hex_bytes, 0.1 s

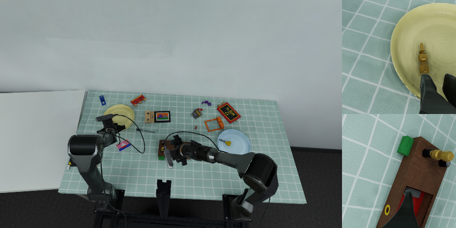R 40 931 370, -35 86 38, -30 -48 82, 58. L -297 982 525, -18 72 67, 97 0 25, 20. Camera 1025, 2 85 53, 100 -3 0

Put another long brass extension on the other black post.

800800800800800800684804801817800800800CE0
